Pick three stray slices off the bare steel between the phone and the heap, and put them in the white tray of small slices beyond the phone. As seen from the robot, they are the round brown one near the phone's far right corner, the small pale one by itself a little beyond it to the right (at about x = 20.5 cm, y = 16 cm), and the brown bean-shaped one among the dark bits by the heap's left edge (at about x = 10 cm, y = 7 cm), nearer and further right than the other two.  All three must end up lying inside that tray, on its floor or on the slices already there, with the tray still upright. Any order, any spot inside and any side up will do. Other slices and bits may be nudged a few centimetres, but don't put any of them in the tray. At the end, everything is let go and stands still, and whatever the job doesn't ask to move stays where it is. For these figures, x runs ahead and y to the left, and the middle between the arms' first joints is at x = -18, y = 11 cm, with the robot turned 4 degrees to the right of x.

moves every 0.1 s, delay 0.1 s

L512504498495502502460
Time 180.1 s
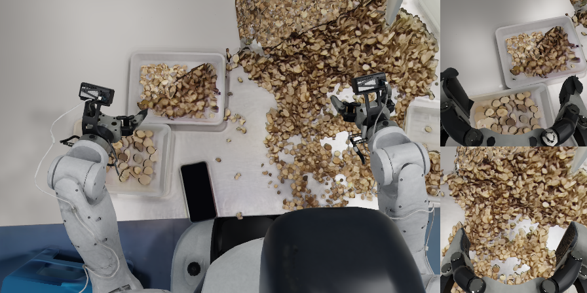C583 R585774321484559579598497521121e609768200 L441773312520561577597496477120e447762193

L524508496490503504460
L540510496486506506460
L549514495482507508460
L554515496481508509460e482493535
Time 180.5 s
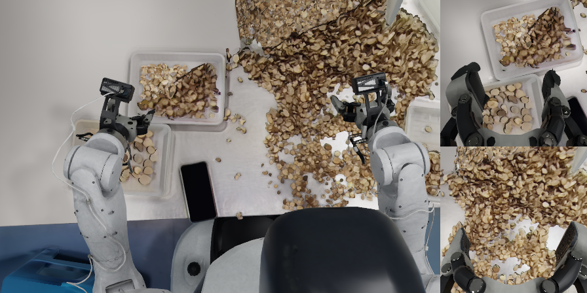C583 R585774321484559579598497521121e609768200 L454780309518578560596499473062e443760200

L555515496481509508462e455477542
L551519494480509510478
L547521493480509511491
L544521493480509512500
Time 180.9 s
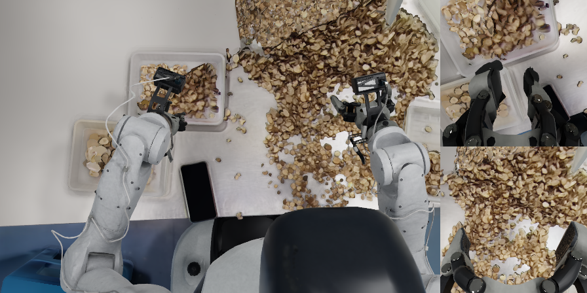C583 R585774321484559579598497521121e609768200 L478787306515593533593498463025e431748221

L542521495481508512500e500445579
L532516499486507510500
L525512502489505508500
L515506501494502504500e514483525
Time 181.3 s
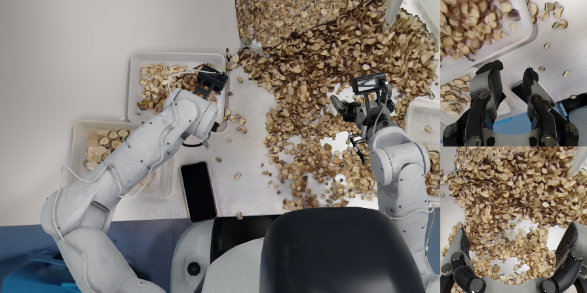C583 R585774321484559579598497521121e609768200 L493795303506600508589499454025e430733244

L503501503
L498500501
L498500500
hold
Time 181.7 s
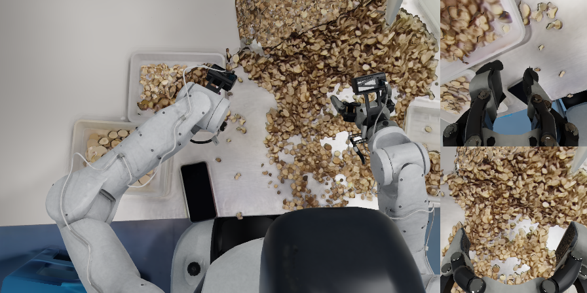C583 R585774321484559579598497521121e609768200 L494795304504600508589500454025e433730248

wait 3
L509510493
L519519487
L529530479
L532535478e516507505
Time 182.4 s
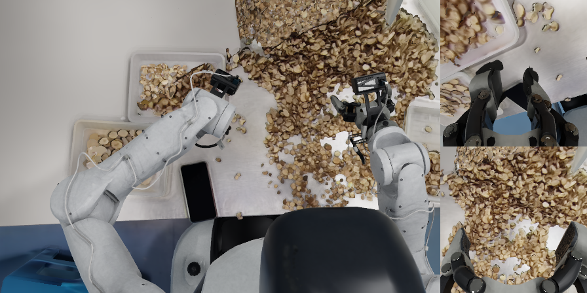C583 R585774321484559579598497521121e609768200 L500801300504600509589501454025e435732248

L523530482e512501507
L511520490
L505509497
L504504498
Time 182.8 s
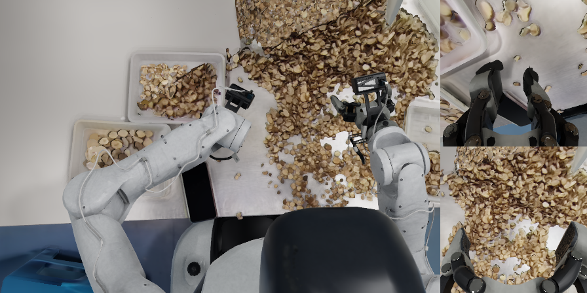C583 R585774321484559579598497521121e609768200 L507810295504600507589500454025e439734249

hold
hold
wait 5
L500505498
L500510497
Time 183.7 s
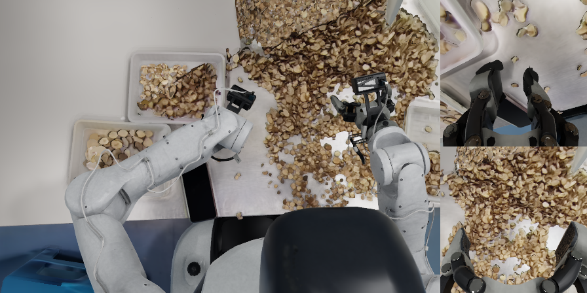C583 R585774321484559579598497521121e609768200 L507811295504600508589500454025e439734249

L500513496
L500514497e502497504
L500513497e502495505
L498511500
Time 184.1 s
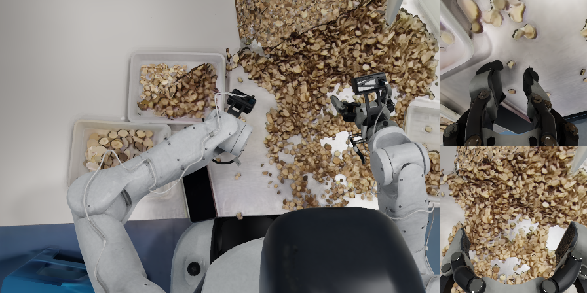C583 R585774321484559579598497521121e609768200 L507817294504600507589500454025e440735249

L499509500
L500509499
L500507499
L500505499
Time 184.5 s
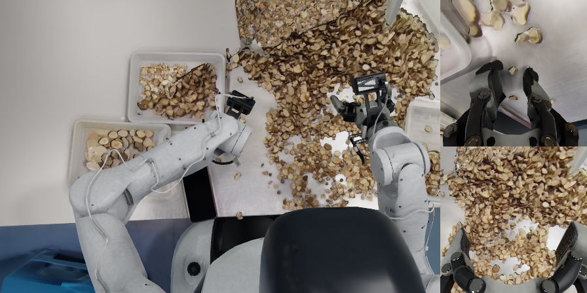C583 R585774321484559579598497521121e609768200 L507820294504600508589500454025e440735250

L500504500e501496504
L500504500e501495505
L500500500
L500500500500500500500
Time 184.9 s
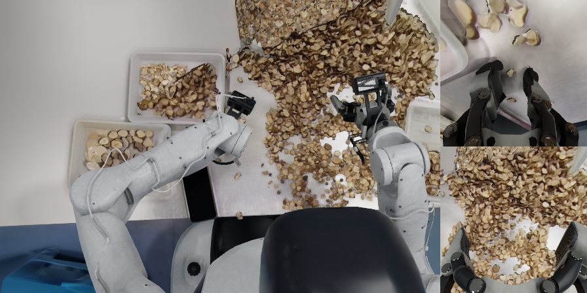C583 R585774321484559579598497521121e609768200 L508820294504600508589500454025e441735250

hold
hold
hold
hold
L499501499500500500474
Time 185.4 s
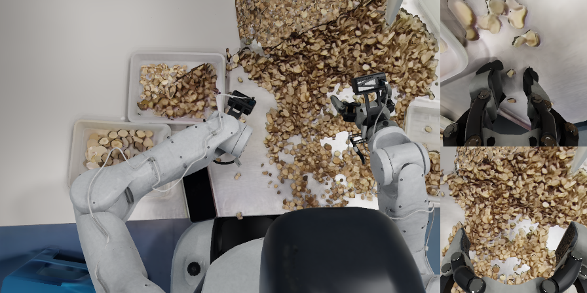C583 R585774321484559579598497521121e609768200 L508820294505600508589500454025e441734251

L498502500500500500474
L498502500500500500487
L498501500500500500492
L498501500500500500492
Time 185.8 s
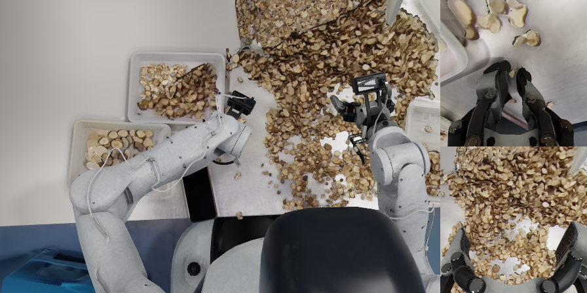C583 R585774321484559579598497521121e609768200 L508821294505600508589499454008e440733251

L498501500500500500492
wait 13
L498491501
L497481502
L488467517500504500492
L479459530501507500492
L468469544502507501492
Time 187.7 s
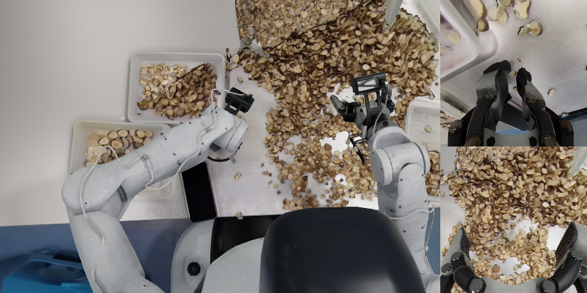C583 R585774321484559579598497521121e609768200 L503811298505600506586499449008e437729252

L464483547501508500492
L460500546501507501492
L460511546502506501492e506490509
L474518530501504501492e510497508
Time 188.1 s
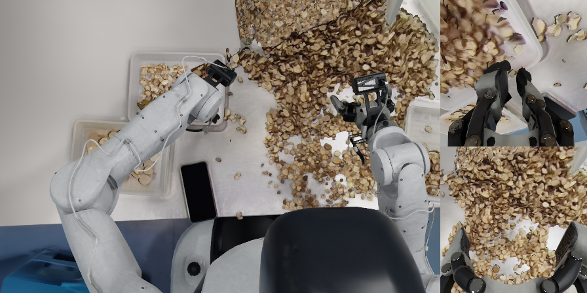C583 R585774321484559579598497521121e609768200 L488810315506600506579499438008e436724254

L486520517
L497517506
L499513502
L501506501
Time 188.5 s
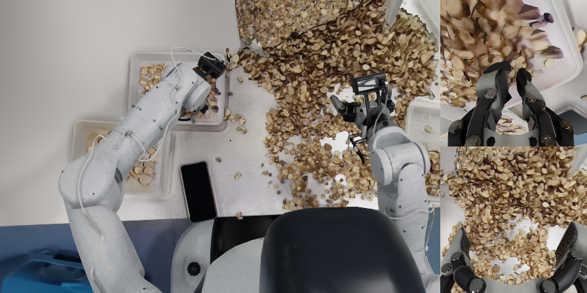C583 R585774321484559579598497521121e609768200 L484817320505600506578500438008e439725256

L501501501
hold
L501499501
L501499501
L501499502
L501499501
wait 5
L500499500500501500517
L500498500500501500517
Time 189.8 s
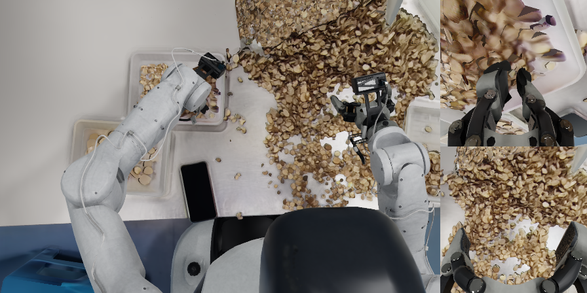C583 R585774321484559579598497521121e609768200 L484817320505600506578500437010e440725256

L500498500500500500514
hold
hold
hold
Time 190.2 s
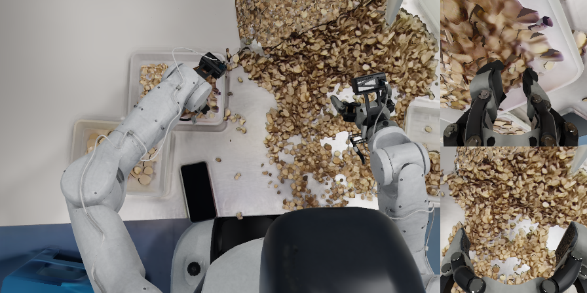C583 R585774321484559579598497521121e609768200 L485817320505600506578500437024e439725256

hold
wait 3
L501488498
L502475496500501500500
L510471478500505499500
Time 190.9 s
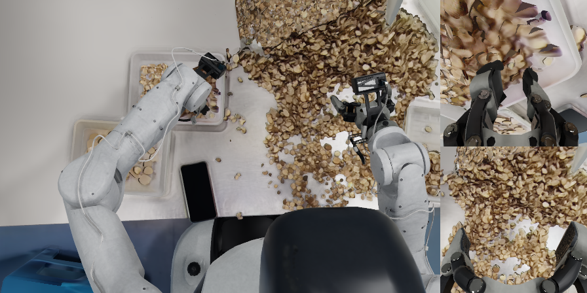C583 R585774321484559579598497521121e609768200 L484812318505600506578500437024e436723255

L517473458500508499500
L523488445500509500500
L524501441500509500500
L523513437499509500500
